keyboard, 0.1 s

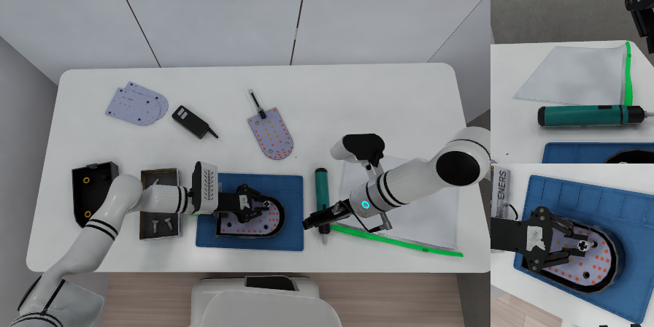R 122 690 72, -46 87 -17, 84 49 22, 22. L 19 782 127, 85 52 4, 5 0 -100, 16. Camera 852, -3 96 29, 100 3 0

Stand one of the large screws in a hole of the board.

R> x1 L> f3 x7
